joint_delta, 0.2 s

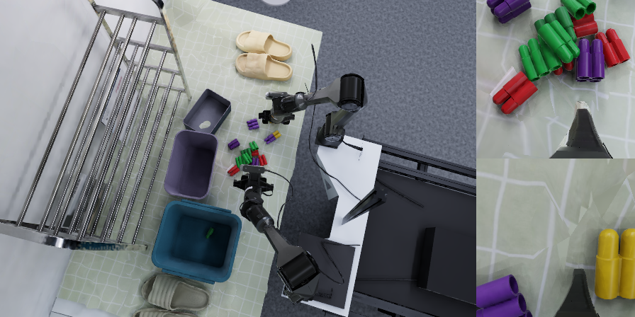R joints 6 87 -36 -14 44 96, 218 -310 18, -1 -15 -99, -98 -20 4, 56. L joints -42 99 -60 -48 32 74, 244 -44 84, 7 -60 -80, -99 -14 1, 41. Camera 239 219 1309, 6 -25 -97, -97 -26 0

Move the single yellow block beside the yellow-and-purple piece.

R500496496502507498501 L464564489425432567498
